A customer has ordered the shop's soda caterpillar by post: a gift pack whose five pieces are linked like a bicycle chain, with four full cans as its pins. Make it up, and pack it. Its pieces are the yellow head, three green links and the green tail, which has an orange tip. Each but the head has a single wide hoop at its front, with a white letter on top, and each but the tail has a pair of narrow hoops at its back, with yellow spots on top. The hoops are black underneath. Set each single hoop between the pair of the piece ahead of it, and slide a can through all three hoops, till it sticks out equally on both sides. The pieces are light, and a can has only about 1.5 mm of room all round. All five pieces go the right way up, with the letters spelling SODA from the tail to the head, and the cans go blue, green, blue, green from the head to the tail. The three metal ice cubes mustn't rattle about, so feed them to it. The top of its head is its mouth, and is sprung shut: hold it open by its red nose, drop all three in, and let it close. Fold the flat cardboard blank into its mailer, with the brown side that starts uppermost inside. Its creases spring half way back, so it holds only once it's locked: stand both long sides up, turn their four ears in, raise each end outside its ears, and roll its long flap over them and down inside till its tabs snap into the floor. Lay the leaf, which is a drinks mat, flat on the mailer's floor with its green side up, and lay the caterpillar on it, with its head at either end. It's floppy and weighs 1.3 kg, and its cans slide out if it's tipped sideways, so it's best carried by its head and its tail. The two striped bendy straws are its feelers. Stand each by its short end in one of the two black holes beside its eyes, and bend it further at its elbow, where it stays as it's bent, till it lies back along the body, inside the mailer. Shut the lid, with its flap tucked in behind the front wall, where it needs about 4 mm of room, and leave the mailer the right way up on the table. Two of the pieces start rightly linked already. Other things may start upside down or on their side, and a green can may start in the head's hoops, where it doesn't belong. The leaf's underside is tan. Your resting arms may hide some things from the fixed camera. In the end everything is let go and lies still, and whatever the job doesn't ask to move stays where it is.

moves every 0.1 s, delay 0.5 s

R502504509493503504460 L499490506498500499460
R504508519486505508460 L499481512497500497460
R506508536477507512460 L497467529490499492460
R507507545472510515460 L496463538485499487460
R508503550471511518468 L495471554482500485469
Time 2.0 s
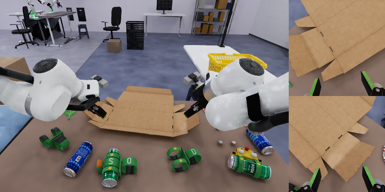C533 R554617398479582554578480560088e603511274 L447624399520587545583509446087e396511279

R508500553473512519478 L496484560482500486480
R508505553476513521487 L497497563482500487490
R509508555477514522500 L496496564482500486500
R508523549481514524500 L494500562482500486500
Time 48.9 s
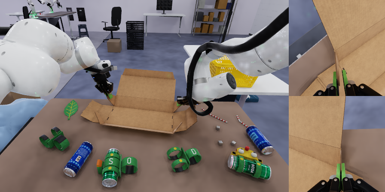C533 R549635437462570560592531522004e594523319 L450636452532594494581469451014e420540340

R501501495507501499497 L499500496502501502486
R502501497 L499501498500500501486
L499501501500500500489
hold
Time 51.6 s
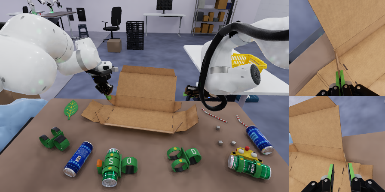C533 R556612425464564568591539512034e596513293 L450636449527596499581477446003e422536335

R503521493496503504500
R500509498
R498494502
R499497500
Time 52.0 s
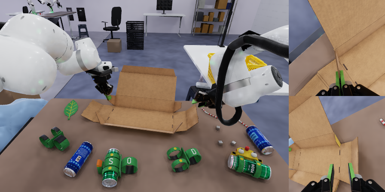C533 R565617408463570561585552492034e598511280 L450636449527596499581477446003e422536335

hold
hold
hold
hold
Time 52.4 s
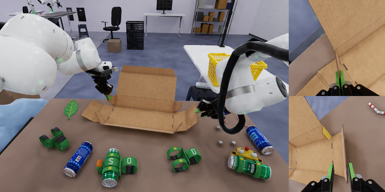C533 R567624404462572558582556485034e599511281 L450636449527596499581477446003e422536335

R504507500
R509513501
R504520508
R495521516
R489520519
R491519517
R494507509500500500480
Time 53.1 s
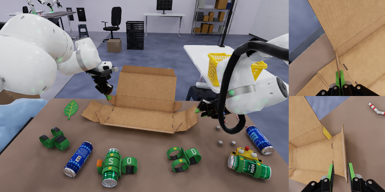C533 R568627404461572558582556485034e599511284 L450636449527596499581477446003e422536335

R496499504500500500480
R497496500500500499483
R497497500500500499493
R498499500500500500486
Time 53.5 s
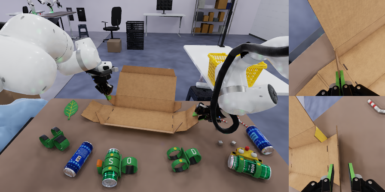C533 R566634409461572558581556485034e598512292 L450636449527596499581477446003e422536335

R500499501500500500486
R501499500500500500489
hold
hold
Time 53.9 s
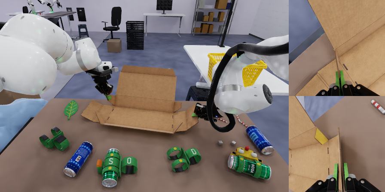C533 R565635411461572558582556485014e597513296 L450636449527596499581477446003e422536335

hold
hold
hold
hold
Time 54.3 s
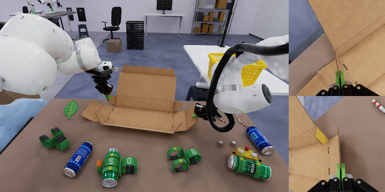C533 R564635411461572558582556485004e597513295 L450636449527596499581477446003e422536335

hold
R498497501500500497497
R496494501499500494497
R492491501498500490497
R489489501498500489497
R490491501498500489497
R493495500498501493497
R496496501498501495497
R495496501499500495497
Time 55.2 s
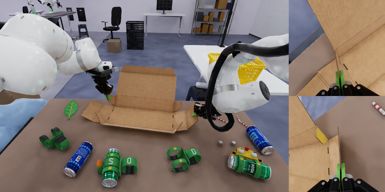C533 R564633411465574557585551485004e596513295 L450636449527596499581477446003e422536335

R495494502499500494497
R493496499499500494497
R493494501499500495497
R493495500498500493497
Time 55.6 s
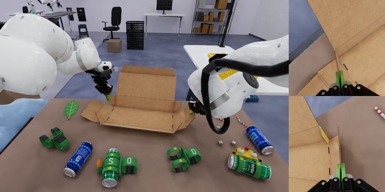C533 R560630412475580555591539484004e595513293 L450636449527596499581477446003e422536335

R490494501498500490497 L499501497505500499497
R488493502498500488497 L499502494510500498497
R485492504498501486497 L499503490514500497497
R484491504498501486497 L499503490513500497497
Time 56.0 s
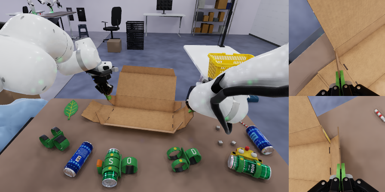C533 R559628412481582554593532484004e596512291 L450636449527596499581477446003e422536335

R484492505498501489497 L499504492513500497497
R484495505498500492497 L499504492513500498497
R484496505498500492497 L499505491513500498497
R483496504499500492497 L500504491513500497497
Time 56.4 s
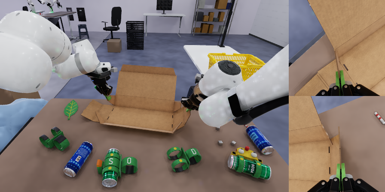C533 R555626412492585552597519484004e596512290 L450636449529596508580481444003e421533331

R481496505498500489497 L500504493513500497497
R479498505497500486497 L500505493513500497497
R475500506495500478497 L500505493513500497497
R472501506495500472497 L500505494513501497497
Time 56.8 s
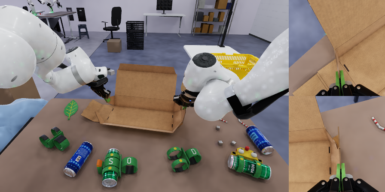C533 R550623413507587549598502482004e595513292 L449637446532591526580489441003e419527324

R472504506495500469497 L500505494513501497497
R475506507494500469497 L500505495513500497497
R484507506496501483497 L500504497508500498497
R489506505499501496497 L501502499504500500497
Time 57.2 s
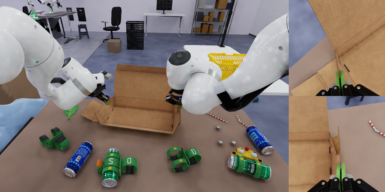C533 R545622414525585546597481483004e593516301 L449639443535584542580497440003e417524322

R494507503
R491510500
R488512499
R487514500
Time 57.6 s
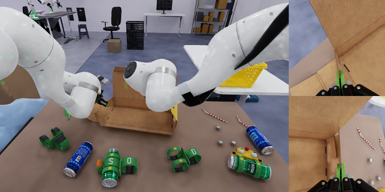C533 R535624416561569540578439485004e585527321 L448641441538574556580505440003e415524322

R489514499498500503497
R490513499498499503497
R491513499498499503497
R491513499498499503497
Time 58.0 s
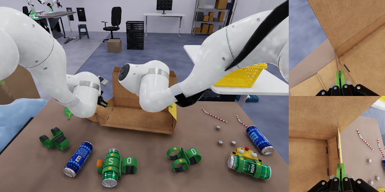C533 R534624417561568541578440485004e582530324 L448641441538574556580505440003e415524322

R491513499498499503497
R491513499498499503497
R491513499498499503497
R491513499498499503497
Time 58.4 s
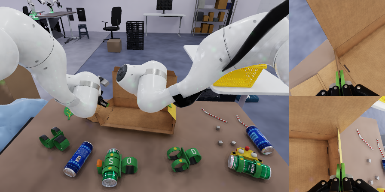C533 R534624417561568541578439485004e581531325 L448641441537573557580506440004e415524322

R491513499498499503497 L501501499500500500518
R492513499498499503497 L501501499500500500518
R492513499498500503497 L501500500500500500517
R494513499498500503497 L497499502500500500506
R494513499498500503497 L492489495
R494514498 L488480487
R495514498 L487462483497496497500
R495514498 L491466488496495497500
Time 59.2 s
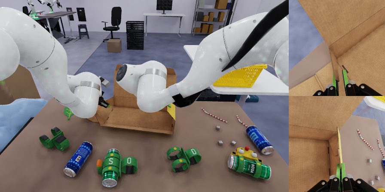C533 R533624417560568541578440485004e581531325 L449641441538574556579506439019e415524322

R495514498 L494464491494495497500
R495513498 L494475492495495497500
R495513498 L494469490493492495508
R495514498 L494470486491489493508
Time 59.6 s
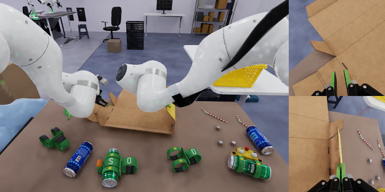C533 R533624417560568541578440485004e581531325 L447636438538573556580505440021e413522318

R495514498 L495466485488488492506
R495513498 L494468486489489493500
R495513498 L487478466486484491500
R495513498 L483489445482478489500
